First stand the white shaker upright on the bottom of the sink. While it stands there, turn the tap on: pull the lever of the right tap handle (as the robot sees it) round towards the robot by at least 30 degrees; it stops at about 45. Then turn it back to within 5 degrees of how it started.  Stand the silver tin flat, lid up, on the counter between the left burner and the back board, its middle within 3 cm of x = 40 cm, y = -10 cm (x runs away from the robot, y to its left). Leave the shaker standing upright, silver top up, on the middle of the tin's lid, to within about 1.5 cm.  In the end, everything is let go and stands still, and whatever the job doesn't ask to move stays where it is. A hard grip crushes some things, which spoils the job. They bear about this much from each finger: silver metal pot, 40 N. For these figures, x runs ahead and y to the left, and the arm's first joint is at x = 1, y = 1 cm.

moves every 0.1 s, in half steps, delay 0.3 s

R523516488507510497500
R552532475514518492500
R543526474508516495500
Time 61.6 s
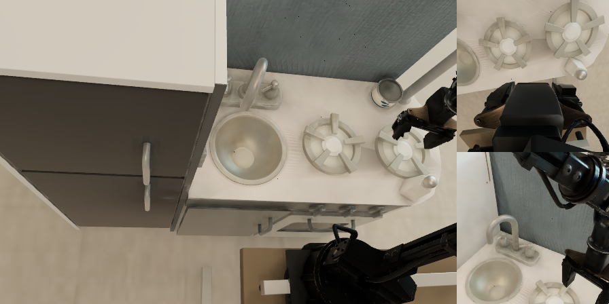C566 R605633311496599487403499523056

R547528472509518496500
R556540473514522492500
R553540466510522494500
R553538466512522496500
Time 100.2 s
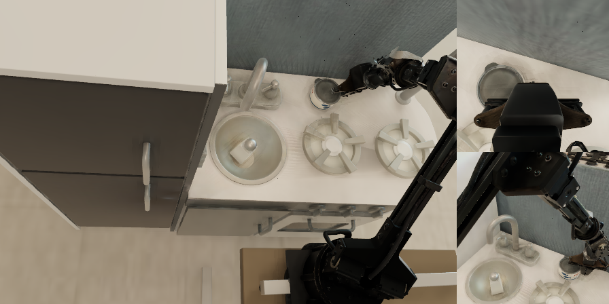C566 R597670355492596527404499474000

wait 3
R514472497498494499500
R526440495498490499500
R502422480498484499509
R472420469498480496509
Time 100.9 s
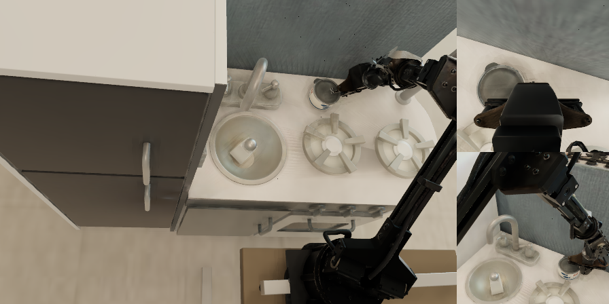C566 R597670355492596527404500472000

R455450459497482498519
R447476457498486499514
R439492454497484498507
R459494475501488498500
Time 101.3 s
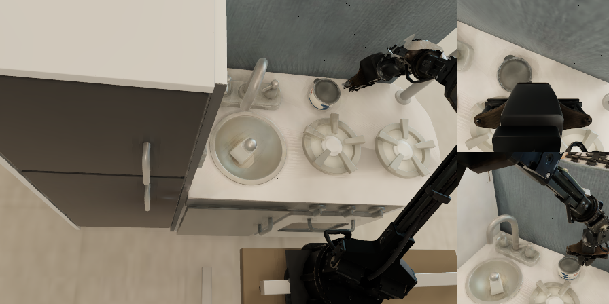C566 R595656350491597524407501463010

R459492475500490500514
R453494462498490499514
R442494456498486499508
R457494474500490500500
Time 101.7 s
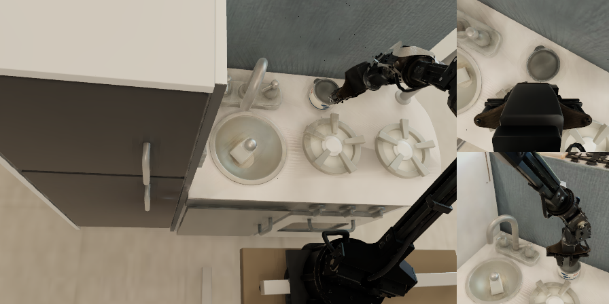C566 R586655341491597521411501454024

R459494475500490500515
R450494463498488499514
R440494457497486501507
R457494474500490500500
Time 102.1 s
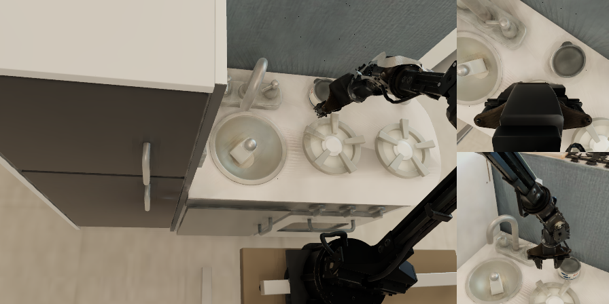C566 R577654334491598518415501448038

R456500476500492500508
R446504466498490499508
R436506459496486500500
R456502476497488501500
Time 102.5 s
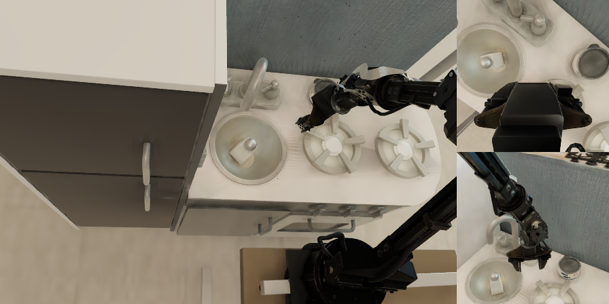C566 R568653326490598516420502440050

R456512481498490499500
R448522478500492500500
R444526473497488501500
R458522480496490500500
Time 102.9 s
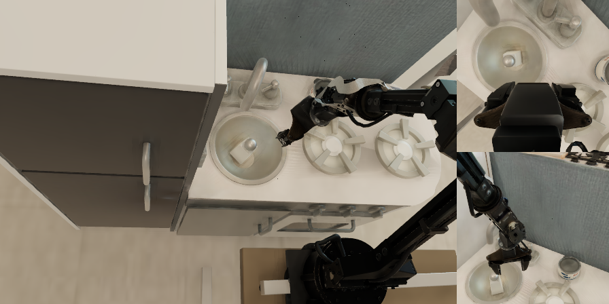C566 R559654320490598514424501435055

R473526491496496500500
R480530502
R484528504
R487524506
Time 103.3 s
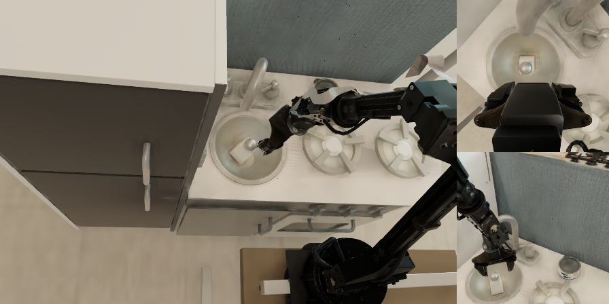C566 R550658317489598514429502430055

R487518511
R489516510
R489514510
R491514511
